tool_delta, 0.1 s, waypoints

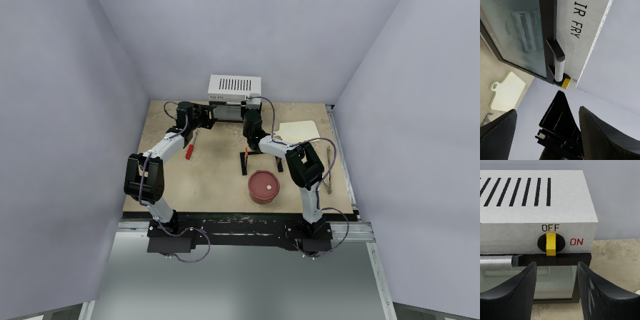R 67 751 699, 7 -2 100, 100 -1 -7, 38. L -105 747 645, 39 39 84, 2 -91 41, 60. Camera 979, 2 88 47, 100 -2 0

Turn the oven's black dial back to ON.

R483497502502497496499 L497495493502499499499
